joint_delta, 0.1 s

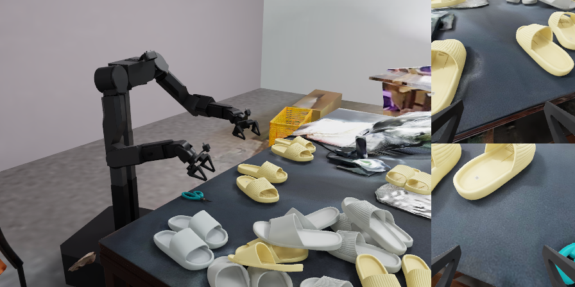R joints -9 11 9 -95 -10 -10 53, 494 -225 60, 77 0 -64, 0 -100 0, 99. L joints 32 -34 -33 76 42 -19 -28, 573 206 113, 72 -51 -48, -58 -81 -1, 100. Camera 1077 -1726 795, -32 88 -34, 94 34 0

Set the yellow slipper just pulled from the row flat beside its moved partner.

R459432550534555471478501 L492500497490500505495501
